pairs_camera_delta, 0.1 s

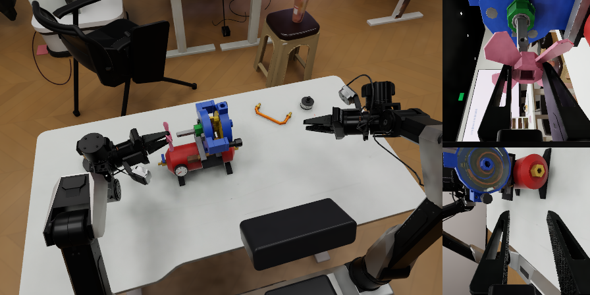R 240 -61 790, -89 -1 46, 43 35 84, 34. L -151 -27 791, 90 -36 24, -1 55 84, 26. Camera 805, 0 -57 -82

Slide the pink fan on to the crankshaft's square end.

R: position x=+4 y=+4 z=+0 rotation rx=-1.1 ry=+0.7 rz=+0.5 grip=-1 | L: position x=+7 y=+0 z=-2 rotation rx=+0.5 ry=+0.2 rz=+0.5 grip=-26
